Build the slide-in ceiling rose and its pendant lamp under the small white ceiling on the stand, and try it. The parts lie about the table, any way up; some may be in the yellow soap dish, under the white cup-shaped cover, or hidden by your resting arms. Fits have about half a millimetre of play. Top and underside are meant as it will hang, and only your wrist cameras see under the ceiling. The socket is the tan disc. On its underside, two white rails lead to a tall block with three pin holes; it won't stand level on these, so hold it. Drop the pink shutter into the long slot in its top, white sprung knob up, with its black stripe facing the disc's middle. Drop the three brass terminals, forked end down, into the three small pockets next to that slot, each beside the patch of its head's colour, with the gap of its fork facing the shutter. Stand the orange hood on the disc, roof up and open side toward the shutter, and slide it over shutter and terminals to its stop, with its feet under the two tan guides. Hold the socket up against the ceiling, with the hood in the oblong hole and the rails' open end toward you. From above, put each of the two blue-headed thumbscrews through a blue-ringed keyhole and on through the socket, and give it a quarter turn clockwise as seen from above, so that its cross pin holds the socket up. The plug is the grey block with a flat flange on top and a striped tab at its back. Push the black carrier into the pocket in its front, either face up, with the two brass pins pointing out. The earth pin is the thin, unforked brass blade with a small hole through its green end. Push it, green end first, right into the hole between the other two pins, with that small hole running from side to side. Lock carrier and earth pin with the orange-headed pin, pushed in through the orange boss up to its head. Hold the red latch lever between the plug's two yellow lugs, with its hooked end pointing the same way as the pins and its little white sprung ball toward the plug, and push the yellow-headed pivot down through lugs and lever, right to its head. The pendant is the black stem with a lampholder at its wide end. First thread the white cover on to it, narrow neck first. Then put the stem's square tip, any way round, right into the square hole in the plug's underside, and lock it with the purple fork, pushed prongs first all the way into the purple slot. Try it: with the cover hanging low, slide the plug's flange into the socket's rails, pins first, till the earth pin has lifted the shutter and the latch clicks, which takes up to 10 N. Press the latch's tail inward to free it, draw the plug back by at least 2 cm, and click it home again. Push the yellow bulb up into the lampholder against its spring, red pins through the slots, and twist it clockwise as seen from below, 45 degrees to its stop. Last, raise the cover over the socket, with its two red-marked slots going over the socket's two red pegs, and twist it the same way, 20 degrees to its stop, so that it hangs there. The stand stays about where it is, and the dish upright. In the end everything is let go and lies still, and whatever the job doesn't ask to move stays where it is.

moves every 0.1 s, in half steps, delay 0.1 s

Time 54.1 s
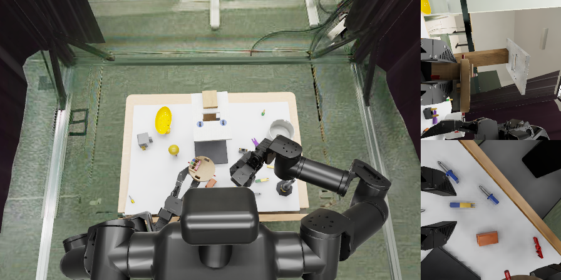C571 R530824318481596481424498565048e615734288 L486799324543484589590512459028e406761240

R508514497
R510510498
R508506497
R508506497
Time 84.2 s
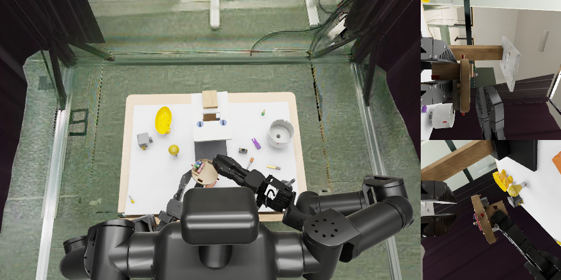C571 R506776327418512556447446435020e627721281 L490794320545482588589502455028e407761238

R538508513465510510500
R535504514465510510500
R537506515465510508500
R537504515465510510500
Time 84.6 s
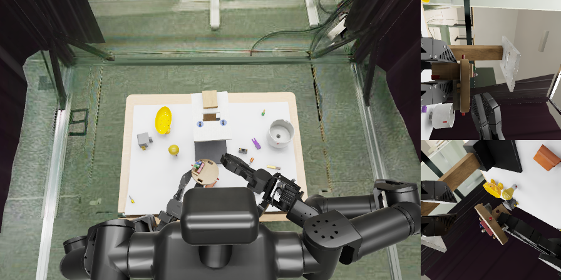C571 R513779329421522558447427456020e631716276 L490794320545482588589502455028e407761238

R539500516466510511500
R539498516466510511500
R539500516465510508500
R539500516467508509500
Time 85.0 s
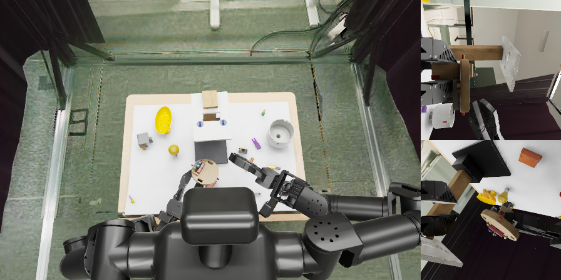C571 R521781331424532556451415482020e635709271 L490794320545482588589502455028e407761238

R540500514467508509500
R545504516465510508500
R545504516465510508500
R545506516466510507500
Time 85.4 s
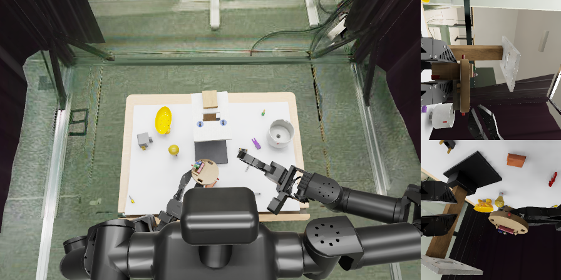C571 R529783333424541550457410508020e637704265 L490794320545482588589502455028e407761238

R546508514467512505500
R547510513466512507500
R546514510466512507500
R550516512467512505500
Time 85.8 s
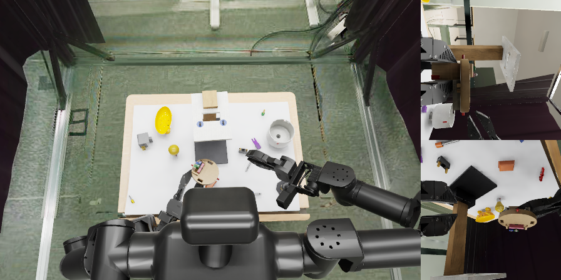C571 R537785334425550544463414535020e638701262 L490794320545482588589502455028e407761238

R549518509465512504500
R549518509465514504500
R549520509467514505500
R548524506467514505500
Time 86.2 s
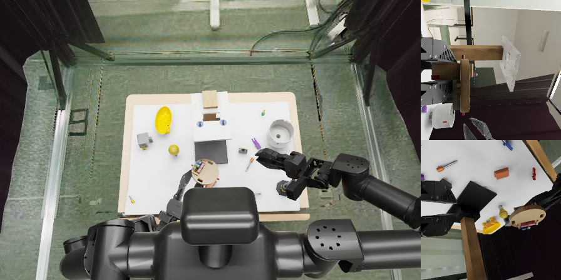C571 R546790335427558537470425559020e638700262 L490794320545482588589502455028e407761238

R548528504465516504500
R545530503465516504500
R546534501465518504500
R546538497465518504500
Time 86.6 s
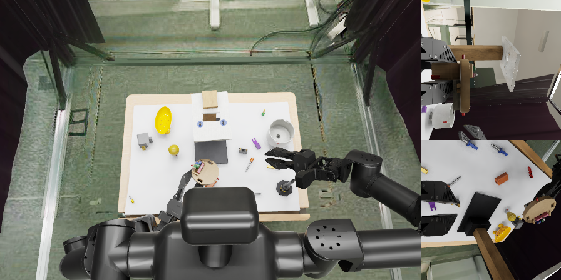C571 R556795336429564530481442579020e638701263 L490794320545482588589502455028e407761238

R545542494467518505500
R546544495467518505500
R545546492465518504500
R545546494467520505500
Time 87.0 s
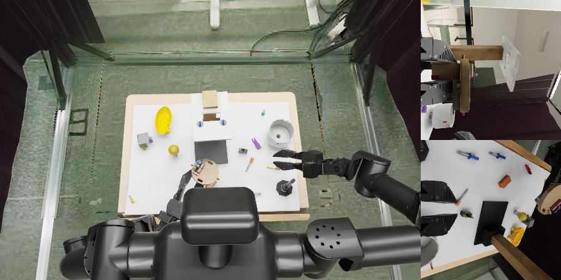C571 R565803336430568523494462592020e637703265 L490794320545482588589502455028e407761238

R543548493467520505500
R544552491467520505500
R538550493471520506500
R532546493473518505500
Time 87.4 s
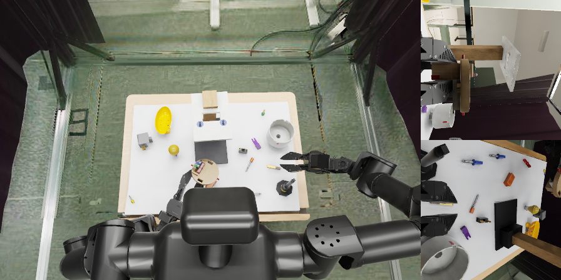C571 R573812336430569518510484598020e636706269 L490794320545482588589502455028e407761238

R526540492479514503500e493524506
R513522495488506501500e496516498
R503520497496504500500
R496522498
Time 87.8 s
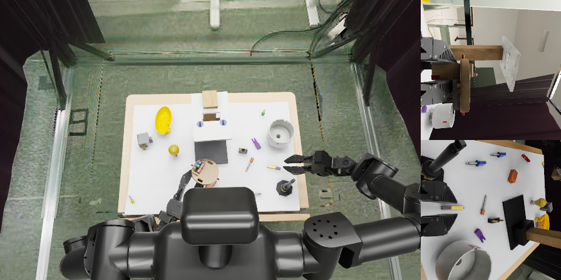C571 R578818335430570515518497598020e635709271 L490794320545482588589502455028e407761238

R496522498497502501500
R496518498
R496516498496502500500
R496516498
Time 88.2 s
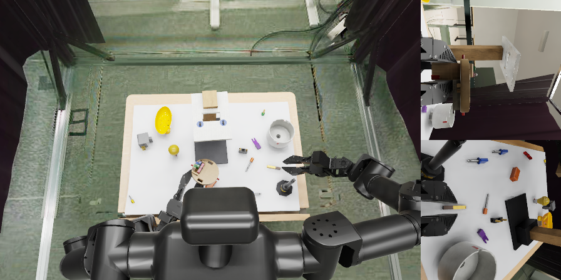C571 R577822335430570515519498598020e634712273 L490794320545482588589502455028e407761238

R498516499
R499514497497502501500
R499508497
R499504497
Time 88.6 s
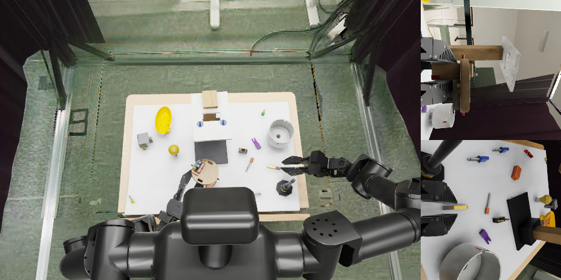C571 R577825335430570515520500598020e633713274 L490794320545482588589502455028e407761238

hold
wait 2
R496512500500498500506
R489522500500496500506
R487528499500496500505
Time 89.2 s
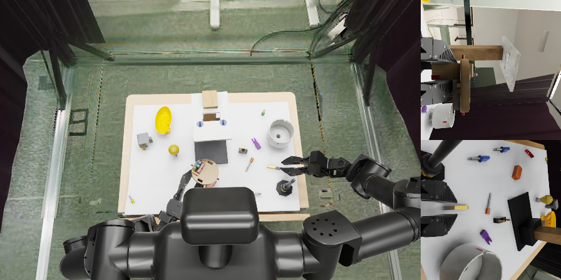C571 R576826335430570514520500598022e632715275 L490794320545482588589502455028e407761238

R489526500
R494520499
R494514499
R494514499
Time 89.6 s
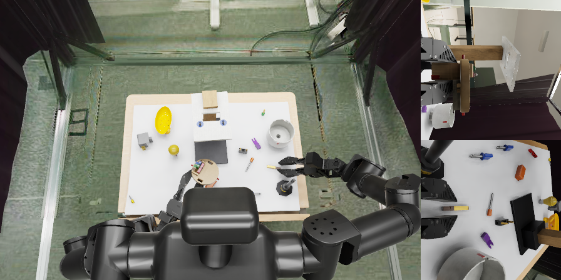C571 R574831335430570513519500598025e630718278 L490794320545482588589502455028e407761238

R494512499
R494512499
R495512502
R494512499
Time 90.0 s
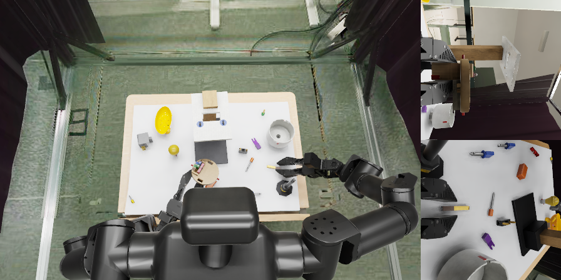C571 R573833336430570513519500598025e629720279 L490794320545482588589502455028e407761238

R496508498
hold
hold
hold
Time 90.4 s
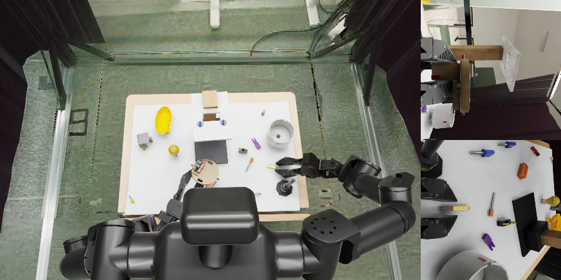C571 R572834336430570514519500598025e628721279 L490794320545482588589502455028e407761238

R501500498500498500475
R503500497501498498475
R503500497501498498483
R503500499500500500493
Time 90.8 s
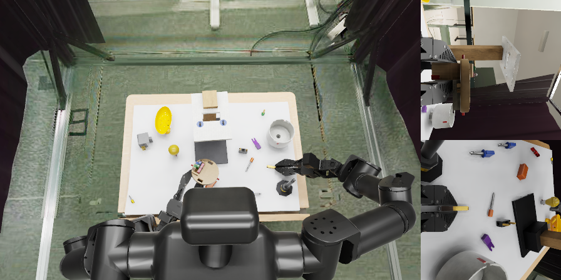C571 R572834336430570513518499598009e628721279 L490794320545482588589502455028e407761238

R503500499498500499493
R503500499498500499493
hold
hold
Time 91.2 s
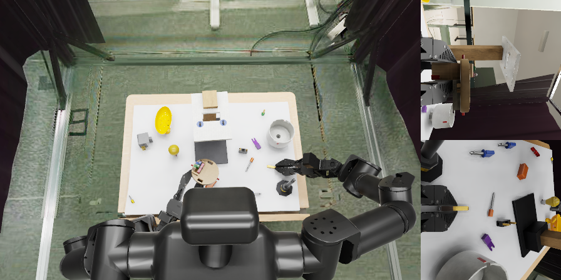C571 R572834336430570513518499598009e628721279 L490794320545482588589502455028e407761238

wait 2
R501476498501498498493
R501450498
R480432506510490492493
R458434510519482482493
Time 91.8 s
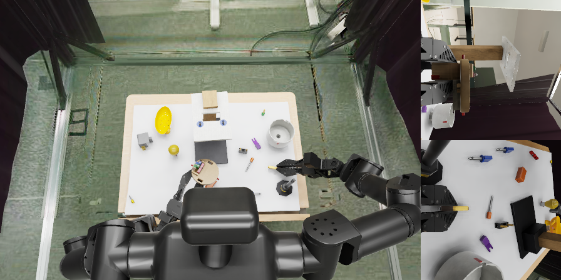C571 R573830334432572511516499599009e631716277 L490794320545482588589502455028e407761238

R458448516516486490493
R457454513516486490493
R455460508518480480493
R436446510521476479493
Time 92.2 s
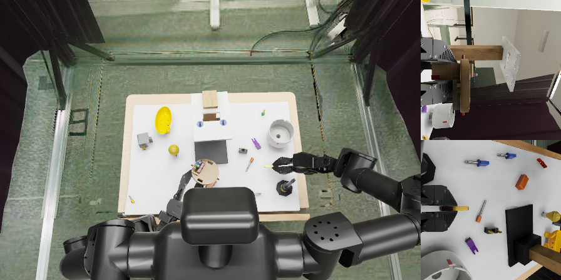C571 R566822334440580511503489599009e634709274 L490794320545482588589502455028e407761238

R435444512521476479493
R438446507519476478493
R436446506519476478493
R434448505519476478493
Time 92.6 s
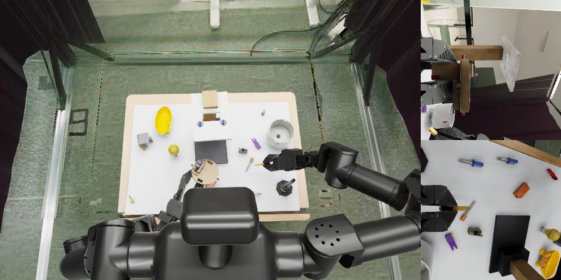C571 R556814334454588513484478596009e634706274 L490794320545482588589502455028e407761238

R430448504519474478493
R431450502517474477493
R431450502517474477493
R429450501515472476493
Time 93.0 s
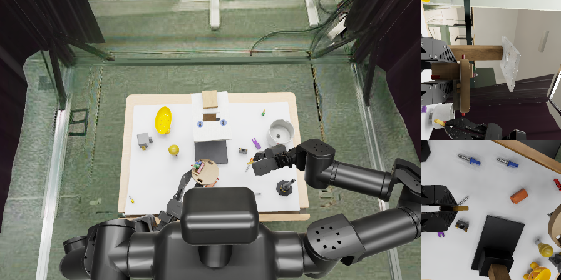C571 R545806335469594517463472589009e631707282 L490794320545482588589502455028e407761238

R431452497515472476493e453522569
R433454498515472476493e445520572
R433458494513472477493
R436458495513470477493
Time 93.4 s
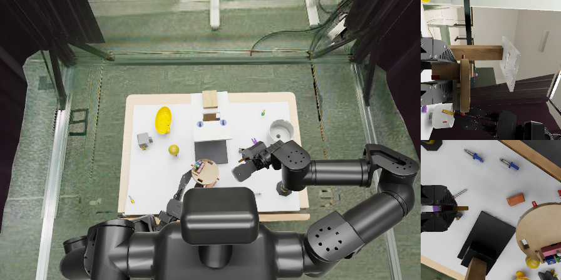C571 R534797335484596522443473578009e621709296 L490794320545482588589502455028e407761238

R440458497514470478493
R442458498514470478493 L495512502497492503490
R442458498513470477493 L488524501493486506490
R447458500514470478493 L511538509487482505490
